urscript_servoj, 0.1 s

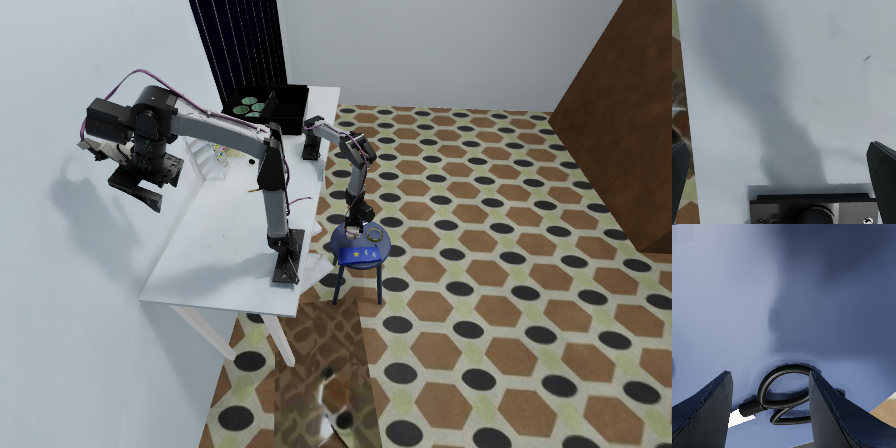R joints 133 171 73 18 11 42, -216 -68 -322, 2 26 -97, 100 0 2, 37. L joints 11 85 112 -87 6 11, 274 352 330, 50 -1 -87, -2 -100 -1, 87. Camera -197 831 846, 5 -63 -78, -100 -7 0
servoj([2.3270, 2.9792, 1.2708, 0.3190, 0.1903, 0.7356]) # right
rq_move(147) # right
servoj([0.1850, 1.4823, 1.9475, -1.5262, 0.0973, 0.1864]) # left
rq_move(0) # left

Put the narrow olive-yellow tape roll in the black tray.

servoj([2.3622, 2.9794, 1.2918, 0.2946, 0.1964, 0.7741]) # right
rq_move(149) # right
